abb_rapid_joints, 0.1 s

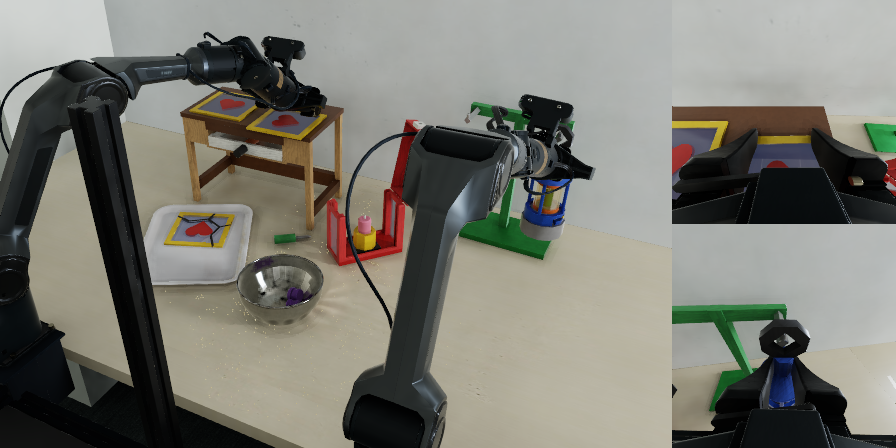R joints 2 115 -83 71 -9 -66, 588 -344 203, 89 -17 -42, -19 -98 0, 22. L joints -22 122 -109 30 37 -41, 575 133 215, 77 2 -63, 2 -100 -1, 70. Camera -442 -448 706, 75 37 -54, 44 -90 0
T_ROB_R: MoveAbsJ [2.2,114.8,-82.9,71.4,-8.9,-66.1], vmax, fine, tool0;
T_ROB_R: g_MoveTo 22.2;
T_ROB_L: MoveAbsJ [-22.4,122.1,-108.8,30.5,36.8,-40.5], vmax, fine, tool0;
T_ROB_L: g_MoveTo 70.2;

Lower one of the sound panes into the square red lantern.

T_ROB_R: MoveAbsJ [2.2,116.0,-85.0,77.2,-8.5,-71.5], vmax, fine, tool0;
T_ROB_R: g_MoveTo 0.0;
T_ROB_L: MoveAbsJ [-22.6,120.0,-105.0,31.2,36.2,-42.0], vmax, fine, tool0;
